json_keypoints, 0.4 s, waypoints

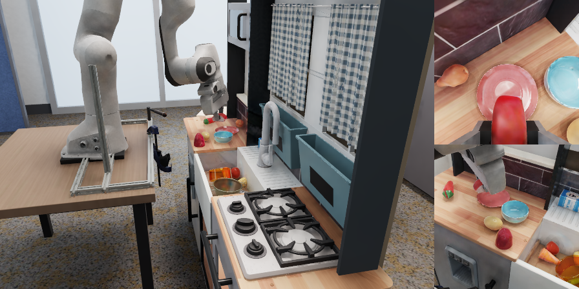R 429 115 70, 18 -5 -98, -53 -85 -5, 27. Camera 166 -1171 494, 18 90 -39, 98 -20 -1
{"arm": {"points": [407.8, 121.7, 187.9, 441.7, 135.3, 71.2, 416.8, 95.3, 68.8]}}

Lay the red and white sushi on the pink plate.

{"arm": {"points": [436.4, 121.5, 180.1, 467.4, 132.3, 62.6, 445.8, 94.9, 61.5]}}
